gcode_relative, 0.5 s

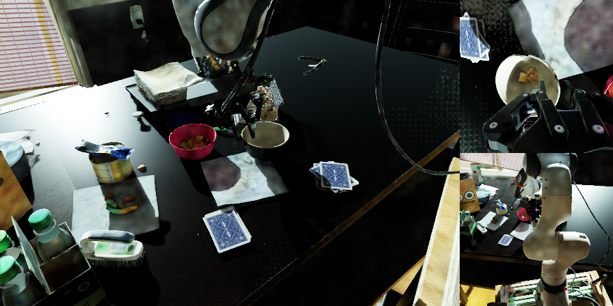R 543 -5 68, -26 -13 -96, 84 46 -29, 33. Camera 204 509 480, 48 -64 -61, -81 -58 -3

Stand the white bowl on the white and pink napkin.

G91 G1 X-0.6 Y0.1 Z-2.8 A-0.2 B0.0 C0.2 S32.4
